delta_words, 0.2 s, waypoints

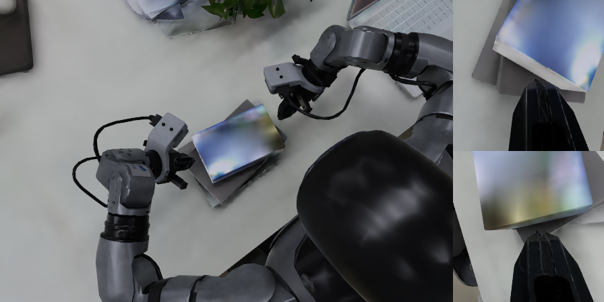R 110 665 246, -43 81 -40, -24 33 91, 0. L -72 668 151, 55 80 25, 76 -35 -56, 0. Camera 771, 0 97 25, 100 0 0

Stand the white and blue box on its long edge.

R left 4 down 26 near 2 tipaway 0 L right 4 down 23 away 5 cw 1
